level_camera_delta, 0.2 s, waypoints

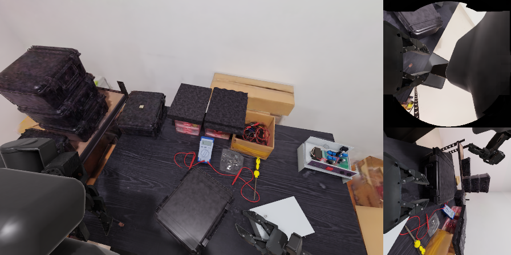R 189 750 120, -71 36 60, 65 0 76, 52. L -293 636 58, 20 79 -58, -97 7 -25, 59. Camera 861, 0 81 59, 100 0 0

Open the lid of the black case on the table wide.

R483507520500498500499 L500500500500500500499
